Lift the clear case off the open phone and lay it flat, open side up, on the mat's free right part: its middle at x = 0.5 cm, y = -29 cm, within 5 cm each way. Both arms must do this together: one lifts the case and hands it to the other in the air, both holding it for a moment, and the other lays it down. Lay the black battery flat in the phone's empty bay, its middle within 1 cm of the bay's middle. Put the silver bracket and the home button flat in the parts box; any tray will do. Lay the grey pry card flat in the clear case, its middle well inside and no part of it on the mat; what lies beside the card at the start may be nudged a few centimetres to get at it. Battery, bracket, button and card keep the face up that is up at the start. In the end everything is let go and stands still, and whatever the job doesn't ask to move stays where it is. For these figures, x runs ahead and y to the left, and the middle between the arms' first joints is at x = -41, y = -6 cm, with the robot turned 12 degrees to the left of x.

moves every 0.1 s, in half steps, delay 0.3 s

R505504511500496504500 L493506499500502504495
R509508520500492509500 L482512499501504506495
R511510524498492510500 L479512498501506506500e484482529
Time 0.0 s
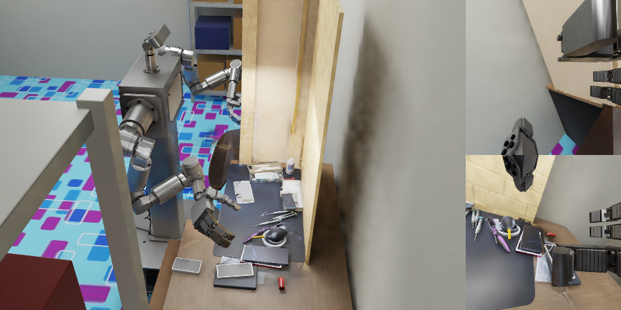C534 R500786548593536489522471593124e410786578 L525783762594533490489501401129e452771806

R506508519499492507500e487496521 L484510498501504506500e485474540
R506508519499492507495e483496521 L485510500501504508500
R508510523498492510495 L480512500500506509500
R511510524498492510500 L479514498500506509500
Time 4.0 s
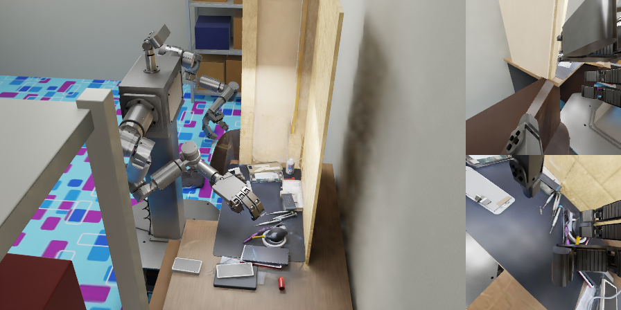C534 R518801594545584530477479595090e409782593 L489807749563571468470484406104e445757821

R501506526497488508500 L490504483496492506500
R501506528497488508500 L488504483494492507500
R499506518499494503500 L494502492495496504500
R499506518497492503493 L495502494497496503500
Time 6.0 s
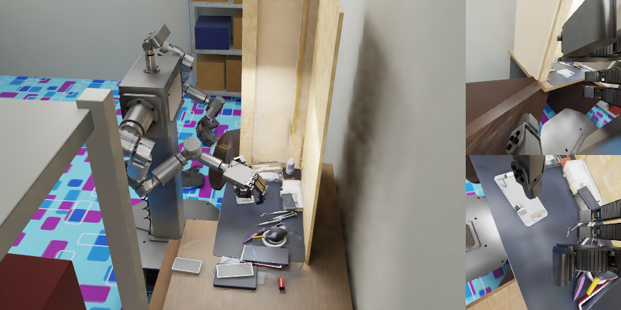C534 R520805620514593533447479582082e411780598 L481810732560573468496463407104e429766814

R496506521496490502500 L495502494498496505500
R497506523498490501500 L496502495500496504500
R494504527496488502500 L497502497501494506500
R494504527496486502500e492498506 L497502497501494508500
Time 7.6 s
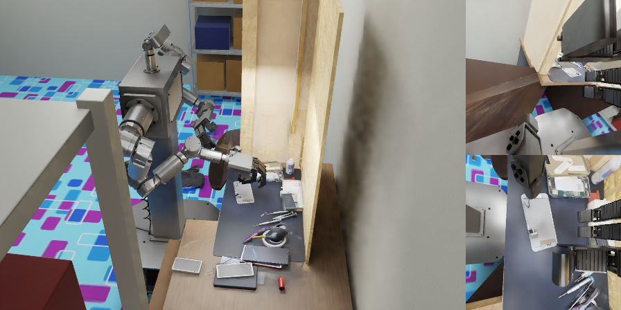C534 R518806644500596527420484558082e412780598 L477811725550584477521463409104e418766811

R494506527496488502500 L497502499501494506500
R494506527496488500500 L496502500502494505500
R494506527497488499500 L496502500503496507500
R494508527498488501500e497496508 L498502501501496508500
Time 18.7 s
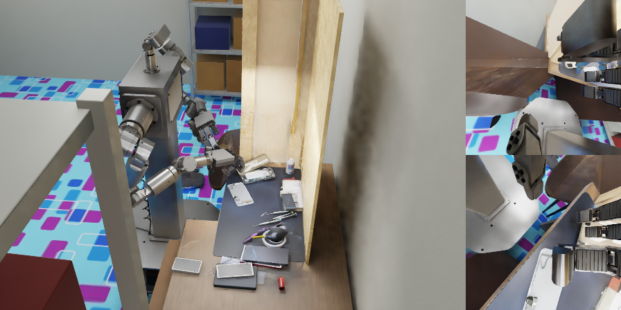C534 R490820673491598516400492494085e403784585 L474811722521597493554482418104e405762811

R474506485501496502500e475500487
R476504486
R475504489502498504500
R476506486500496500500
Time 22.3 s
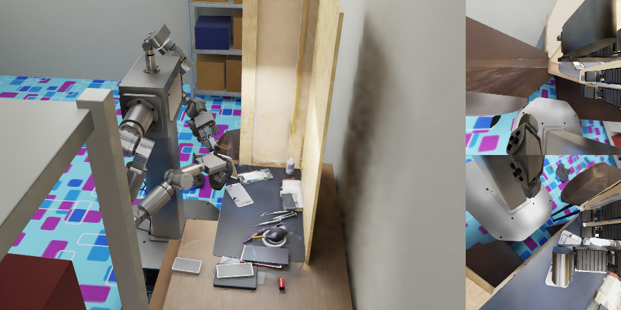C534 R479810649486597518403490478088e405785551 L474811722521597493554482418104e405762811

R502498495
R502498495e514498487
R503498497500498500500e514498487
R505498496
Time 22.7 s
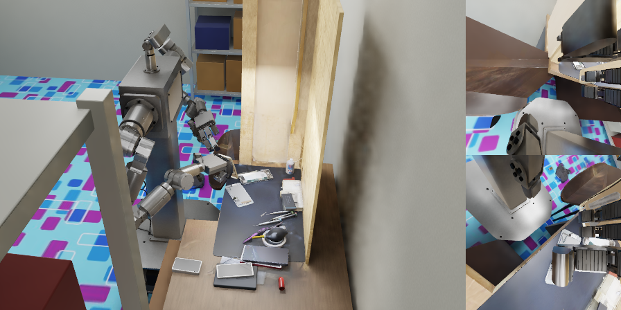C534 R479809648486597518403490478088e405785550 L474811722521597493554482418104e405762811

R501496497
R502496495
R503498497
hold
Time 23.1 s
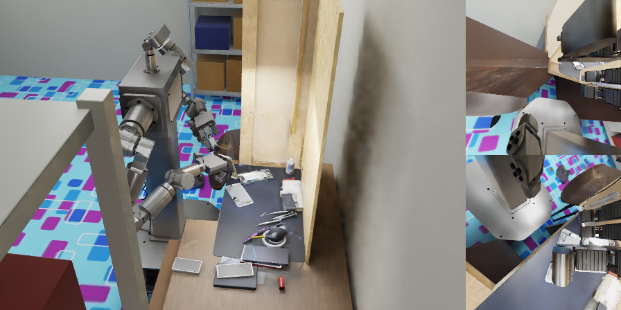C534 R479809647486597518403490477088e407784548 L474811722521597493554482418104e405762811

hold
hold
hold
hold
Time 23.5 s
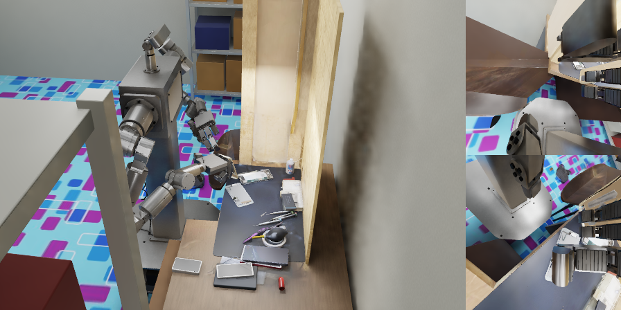C534 R480808647486597518403490477088e407784548 L474811722521597493554482418104e405762811

L503500492500506491494
L504500485501510482494
L506498480498514477494
L507498477499518472495
L508496474500520471495
L511498475500520470495
L511498475500520470495
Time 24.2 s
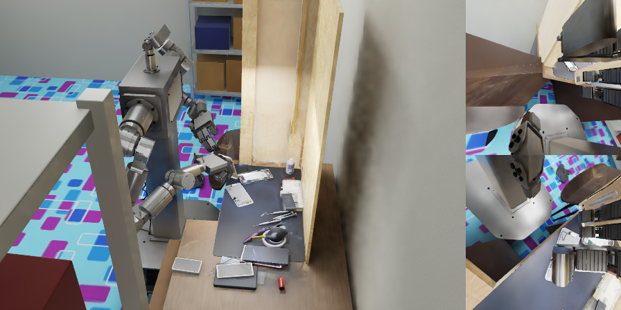C534 R480808647486597518403490477088e407784548 L476810719535593491544475414094e408765809

L508498474500520470494
L508498474500520470495
L509498476499520472495
L510498474499520472494
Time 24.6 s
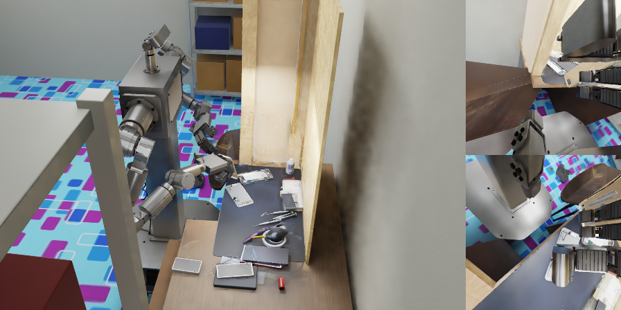C534 R480808647486597518403490477088e407784548 L478810713554583484523467409081e415769807

L509496472500518471495
L506498484501510482500
L502500484500510485496
L502500475499514478500
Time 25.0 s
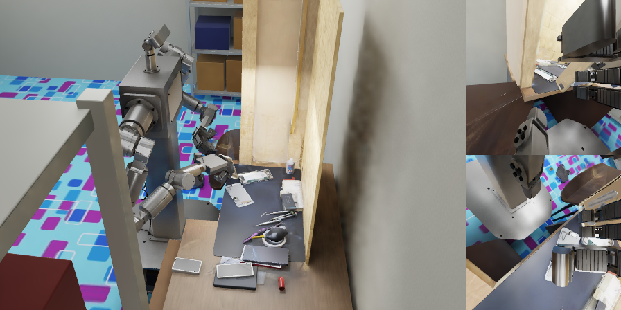C534 R480808647486597518403490477088e407784548 L480809707568569474501464407068e422773803

L504498479500514480500
L504498479500514480496
L504498474499514478500
L501500478499510483500
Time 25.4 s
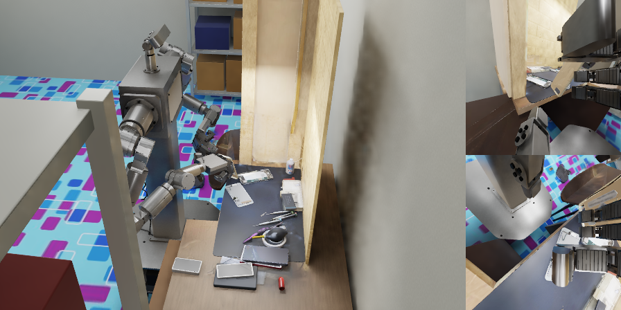C534 R480808647486597518403490477088e407784548 L480809703575558468487464407064e426775800

L502500479501510482500
L501500478500512480500
L504498479499512483500
L502498486500508489500
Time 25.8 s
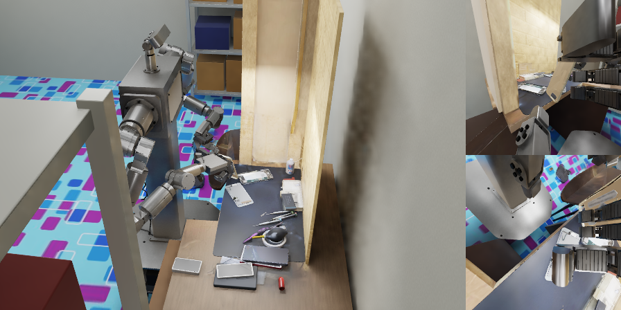C534 R480808647486597518403490477088e407784548 L481809698579546460474467409059e431776797

L502500486500508489491
L502500484501510487491
L502498486501508487500
L501500487500506489500
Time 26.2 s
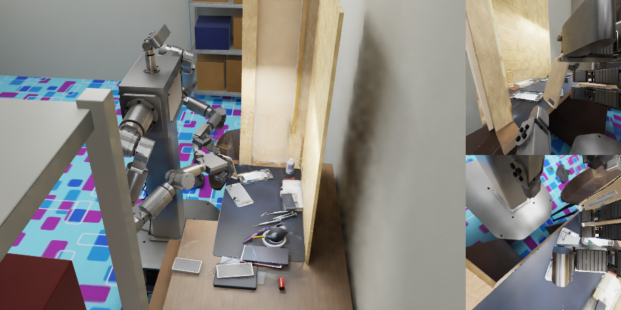C534 R480808647486597518403490477088e407784548 L481808694581537454463470412054e435778795

L501500488500506491500
L501500493501504493500
L501500493499504494500
L500500491499506494500
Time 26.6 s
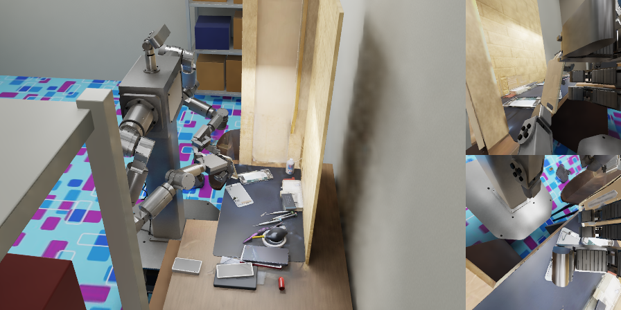C534 R480808647486597518403490477088e407784548 L482808691581529449456474414048e438778793

L500500491501506493500
L500500491499504494500
L501498493499504494500
L500500496499504494500
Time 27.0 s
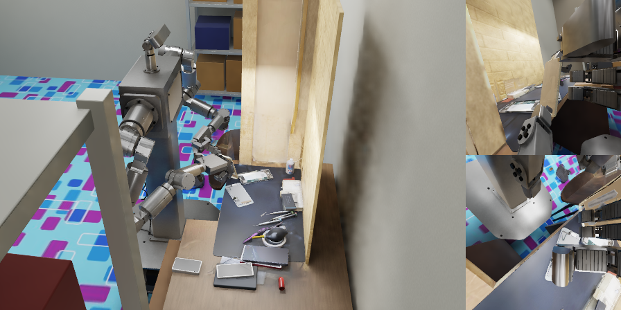C534 R480808647486597518403490477088e407784548 L482808689581526447452476416048e439779791

L499500494
L499500494501502497500
L500500496500502496500
L500500496500502496500
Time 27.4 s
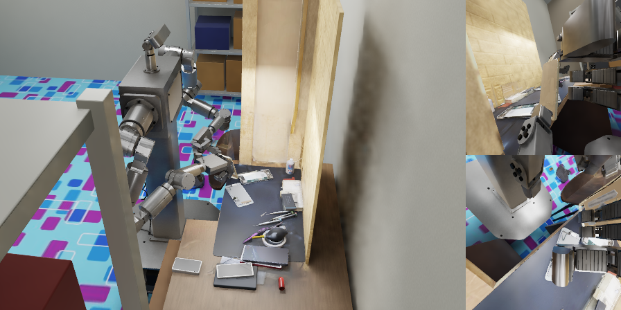C534 R480808647486597518403490477088e407784548 L482808688580521444448479418048e441779790

L502500495500502496495
L502500495500504496495
hold
L500500496500502496500
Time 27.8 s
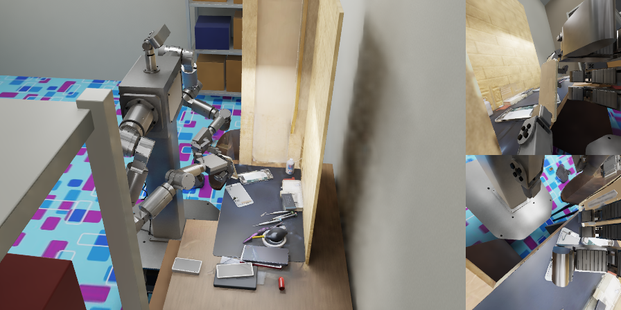C534 R480808647486597518403490477088e407784548 L482808687580519443446480418048e442779790

L500500496
L500500496500502496500
L500500496
L500500496499502498500
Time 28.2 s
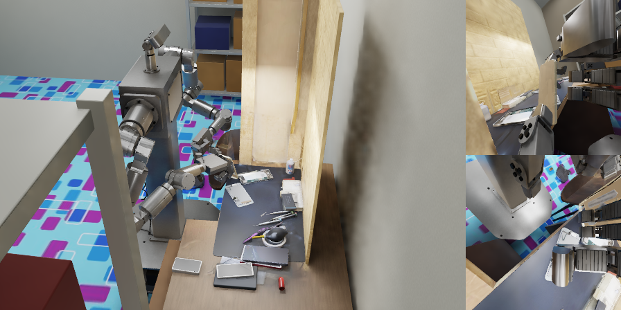C534 R480808647486597518403490477088e407784548 L482808686579517441444482419043e443779789

hold
hold
hold
hold
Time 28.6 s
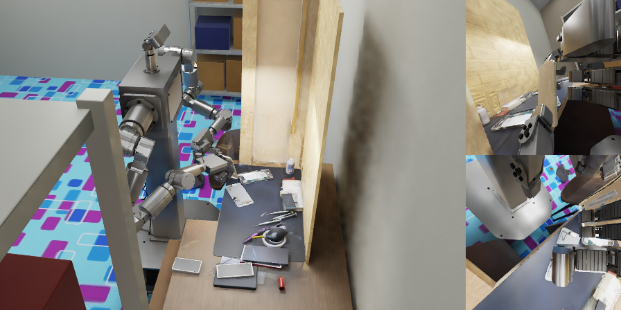C534 R480808647486597518403490477088e407784548 L482808685579515440442483420043e443779788

L500496489
L501492478
L501490473
L500492476502502499500
L506494480
L513494481
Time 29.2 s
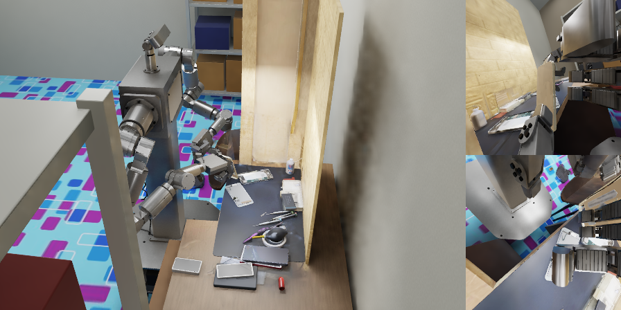C534 R480808647486597518403490477088e407784548 L482807682578515440442483420043e444779787

L513496481
L512496482
L508498488
L510500493
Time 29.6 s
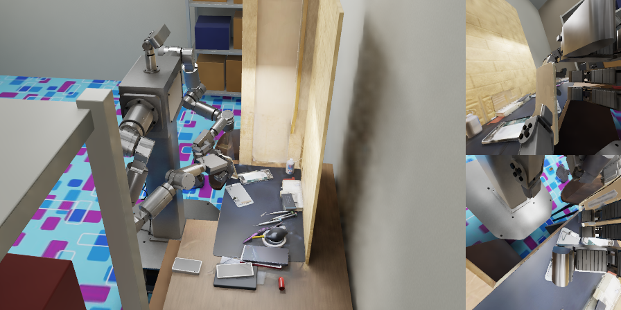C534 R480808647486597518403490477088e407784548 L483806678578515439441484421043e446780783

L513500494
L514498492
L512500492
L510500493
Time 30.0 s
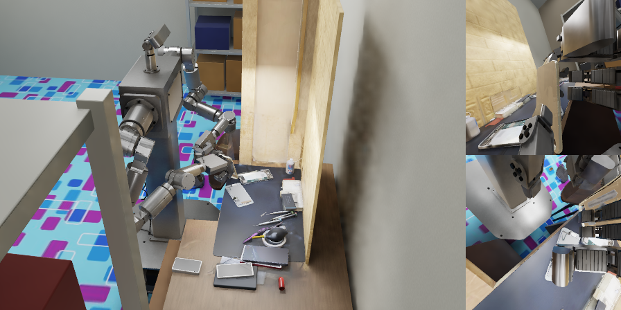C534 R480808647486597518403490477088e407784548 L486806675578515439441484421043e449780780

L508500494
L509500496
L507500497500500500490
L506500495499500498490
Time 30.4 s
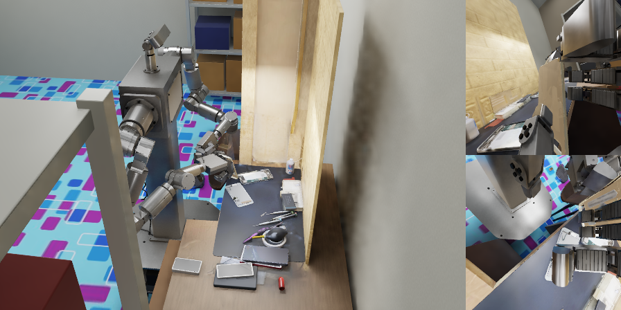C534 R480808647486597518403490477088e407784548 L489805673578515439441484421043e451780778

L506500495
L505500498
L505502498
L505502496
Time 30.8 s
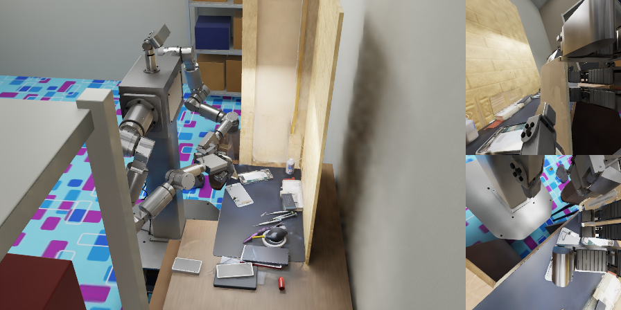C534 R480808647486597518403490477088e407784548 L490806672578514439441484421032e452780777

L503500497500500500489
L504500498500500500489
L504500498
L503500497
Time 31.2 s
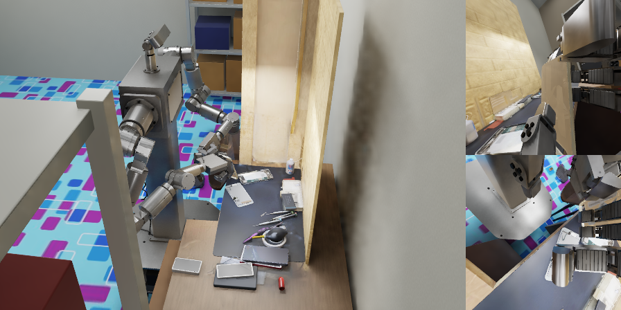C534 R480808647486597518403490477088e407784548 L491806672578514439441484421026e453780776

L503502497
L504502498500500500492
L504502498500500500492
L505500496
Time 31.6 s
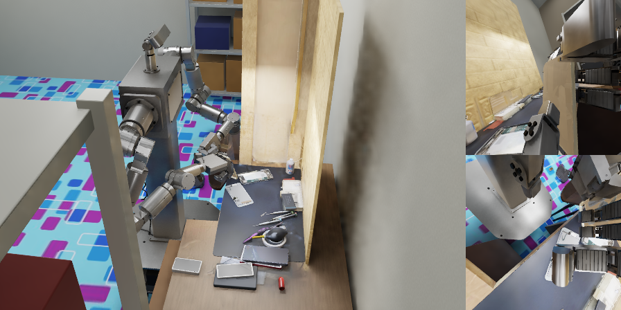C534 R480808647486597518403490477088e407784548 L492806671578514439441484421020e454780775

L503500497
L502500499500500500495
L504502498500500500495
L503502497500500500496
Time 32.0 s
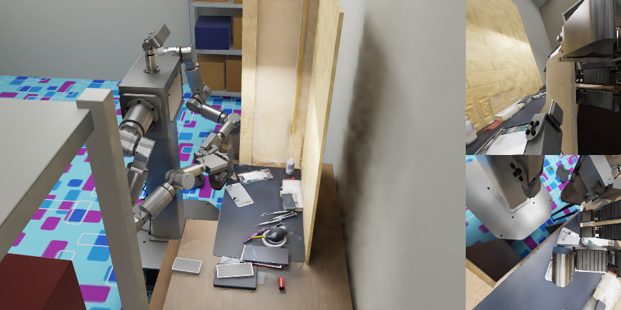C534 R480808647486597518403490477088e407784548 L493806670578514439441484420011e454780774

hold
hold
hold
hold
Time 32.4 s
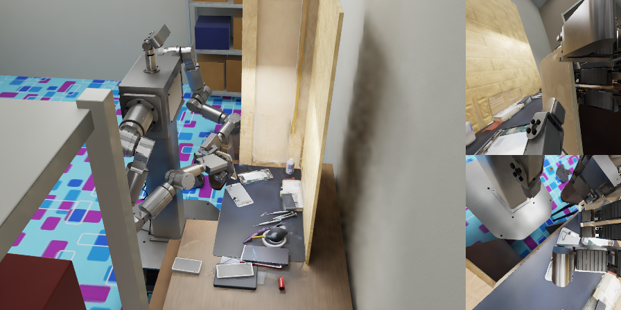C534 R480808647486597518403490477088e407784548 L493806670578514439441484421001e455780774

hold
hold
hold
hold
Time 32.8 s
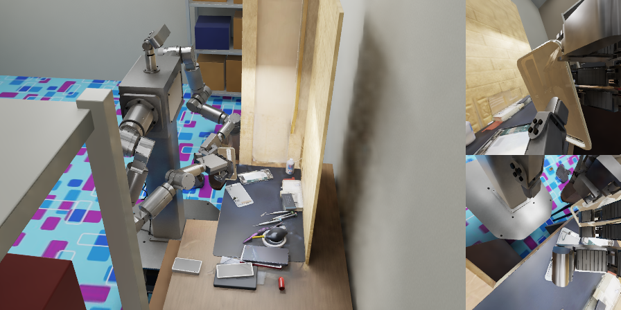C534 R480808647486597518403490477088e407784547 L493806670578514439441484421000e455780774

hold
R500492491505502502505 L499494503
R503484481508502503505 L499488503
R504482479505502502500 L499486503
R502482479505504502500 L499486503498500501500
R501488487 L499492503
R501490488505502502509e507492477 L498492501496498502500
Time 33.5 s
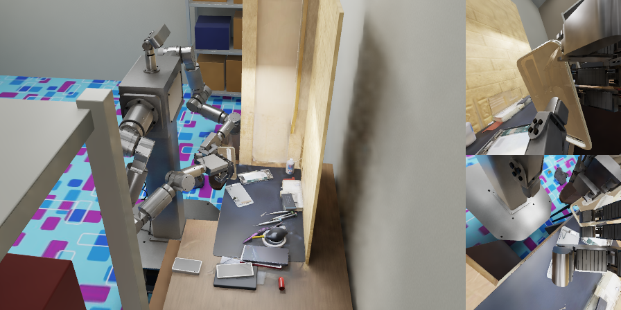C534 R480806644485596522403490478091e407783545 L493805670578515439441484421000e455780774

R505484482508504503509e508490470 L498488501494496501500
R505484478507504501500 L499488503494496501500
R505484478510504502500 L497488503495498502500
R504484480511504504500 L497488503495498502500
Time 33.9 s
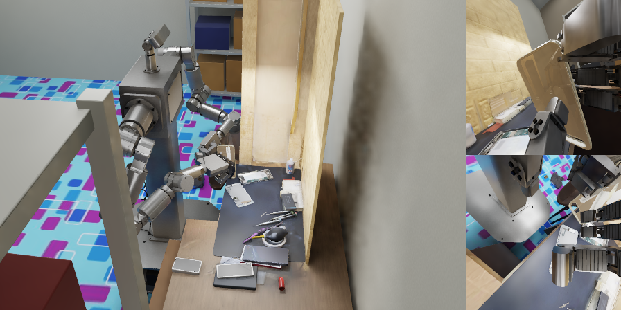C534 R481803641483595527403488480096e407782541 L492803670578514439442482421000e454780775

R501490488 L500492500
R509494490511506504500 L496486502488494503500
R515492485521510508500e489492485 L495476504476490504500
R510492489515506504500e497492484 L495486504482492504500
